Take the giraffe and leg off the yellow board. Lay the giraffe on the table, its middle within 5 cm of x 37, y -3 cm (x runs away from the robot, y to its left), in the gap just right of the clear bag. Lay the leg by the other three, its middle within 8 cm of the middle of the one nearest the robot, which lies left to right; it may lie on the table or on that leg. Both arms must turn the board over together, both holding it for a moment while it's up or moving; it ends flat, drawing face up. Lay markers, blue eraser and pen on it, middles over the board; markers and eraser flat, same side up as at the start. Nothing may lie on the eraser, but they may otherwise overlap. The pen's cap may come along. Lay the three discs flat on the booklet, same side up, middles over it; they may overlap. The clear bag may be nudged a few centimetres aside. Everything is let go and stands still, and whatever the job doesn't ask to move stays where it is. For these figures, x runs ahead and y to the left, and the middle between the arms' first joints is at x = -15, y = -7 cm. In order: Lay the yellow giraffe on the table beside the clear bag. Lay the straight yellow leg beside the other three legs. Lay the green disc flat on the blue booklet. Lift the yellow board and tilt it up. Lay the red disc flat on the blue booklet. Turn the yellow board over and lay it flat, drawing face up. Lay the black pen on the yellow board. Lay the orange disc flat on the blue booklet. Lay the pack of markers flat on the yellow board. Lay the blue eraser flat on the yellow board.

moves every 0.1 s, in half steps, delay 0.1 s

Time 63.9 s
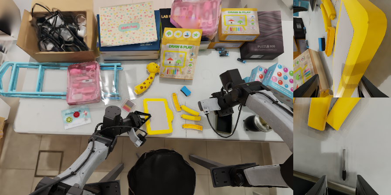C575 R579686284487599496478501598033 L503680271581550532459586469045

L502542496492496507500
L498558494483490517500
L492562495478486530500
L490546499481484534500
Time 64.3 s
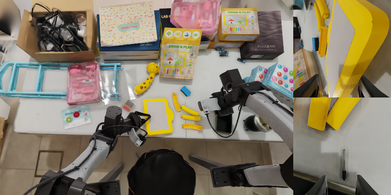C575 R579686284487599496478501598033 L502685270578555530457582463045

L491530513489484535500
L486514523498486524500
L478508522499486514500
L471502516498488506500
